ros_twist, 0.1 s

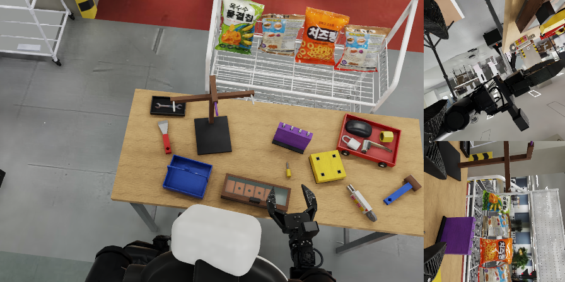R 375 -212 154, 98 19 -10, 19 -98 -4, 94. L 133 -79 85, 3 -100 -1, -43 -2 90, 94. Camera -8 16 1328, 39 2 -92, 9 -100 2

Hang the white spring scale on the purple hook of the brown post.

right_twist: {linear: {x: -0.011, y: -0.092, z: -0.036}, angular: {x: -0.09, y: 0.28, z: 0.25}}
right_gripper: {position: 0.094}
left_twist: {linear: {x: 0.000, y: 0.000, z: 0.000}, angular: {x: 0.00, y: 0.00, z: 0.00}}
left_gripper: {position: 0.094}
